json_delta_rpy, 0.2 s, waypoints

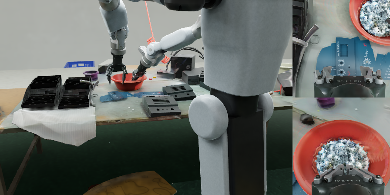R 814 -25 46, 66 16 -74, 22 -97 -1, 7. L 687 135 88, 27 -3 -96, -13 -99 -1, 72. Camera -522 625 449, 82 -46 -32, -49 -87 0

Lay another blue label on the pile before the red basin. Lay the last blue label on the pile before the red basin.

{"right": {"position": {"x": -0.6, "y": -0.6, "z": -3.7}, "rotation": {"roll": -0.3, "pitch": 0.3, "yaw": -0.1}, "grip": 0.00}, "left": {"position": {"x": 0.1, "y": 0.0, "z": 0.2}, "rotation": {"roll": 0.1, "pitch": 0.0, "yaw": -0.1}, "grip": 0.71}}
